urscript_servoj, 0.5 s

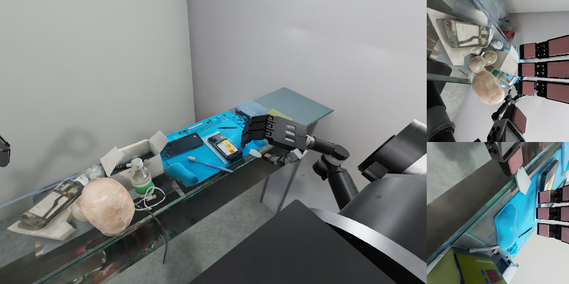R joints 100 -62 -56 -66 125 88 -114, 477 -542 14, 8 90 -43, 98 0 18, 80, tips -28 90 162, -5 172 196, -10 197 172, -8 217 144. L joints 7 52 146 82 23 25 41, 588 174 282, -59 -78 19, -74 62 26, 40, tips -21 -99 156, -32 -139 155, -37 -159 131, -36 -177 103. Torso joints 166. Base. Head -36 41. Camera 96 -37 595, 61 -44 -66, -58 -82 0
servoj([1.7368, -1.0792, -0.9696, -1.1543, 2.1735, 1.5429, -1.9910]) # right
rq_move(80) # right
set_thumb([-0.028, 0.090, 0.162]) # right
set_index([-0.005, 0.172, 0.196]) # right
set_middle([-0.010, 0.197, 0.172]) # right
set_ring([-0.008, 0.217, 0.144]) # right
servoj([0.1224, 0.9029, 2.5422, 1.4273, 0.3980, 0.4445, 0.7121]) # left
rq_move(172) # left
set_thumb([-0.021, -0.099, 0.156]) # left
set_index([-0.032, -0.139, 0.155]) # left
set_middle([-0.037, -0.159, 0.131]) # left
set_ring([-0.036, -0.177, 0.103]) # left
set_torso([0.166])
set_base([0.000, 0.000, 0.0000])
set_head([-0.6312, 0.7214])

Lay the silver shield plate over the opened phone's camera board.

servoj([1.7660, -1.0770, -0.9806, -1.0913, 2.2009, 1.6024, -2.0097]) # right
rq_move(81) # right
rq_move(173) # left
set_thumb([-0.020, -0.099, 0.156]) # left
set_middle([-0.037, -0.160, 0.131]) # left
set_base([0.000, 0.000, 0.0005])
set_head([-0.6292, 0.7202])
